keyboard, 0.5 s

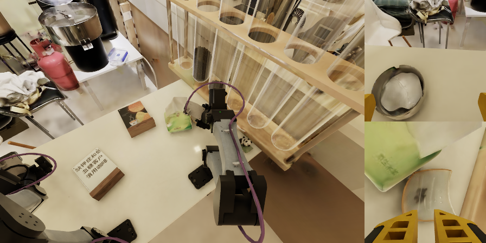R 78 613 447, -26 76 60, 38 -49 78, 11. L -591 621 212, -65 44 62, 72 8 69, 92. Camera 705, 0 83 56, 100 0 0

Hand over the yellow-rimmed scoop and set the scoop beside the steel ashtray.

R> d4 f18 s4 k4 q3 j1 z22
